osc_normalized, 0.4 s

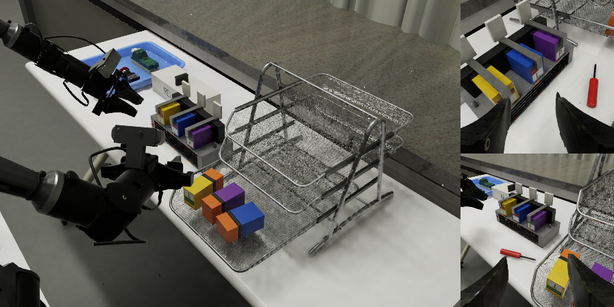R 302 -202 195, 72 62 -30, 66 -75 3, 54. L 401 97 128, 63 -56 -54, -71 -70 -11, 45. Camera 4 -789 704, 49 63 -61, 79 -61 1

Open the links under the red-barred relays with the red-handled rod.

[-0.001, -0.007, -0.001, -0.006, -0.005, -0.004, -0.09, -0.159, -0.258, -0.075, -0.078, 0.011, -0.434, 0.18]
